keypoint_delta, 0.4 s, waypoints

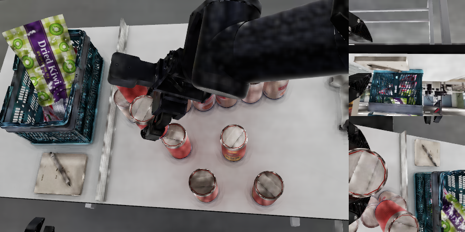R -168 649 273, -53 85 4, 8 1 100, 64. L -494 833 53, 7 31 95, 3 -95 30, 54. Camera 866, -15 91 38, 99 16 0

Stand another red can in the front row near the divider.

R466515403500501517498500486 L500500500500496501500505498
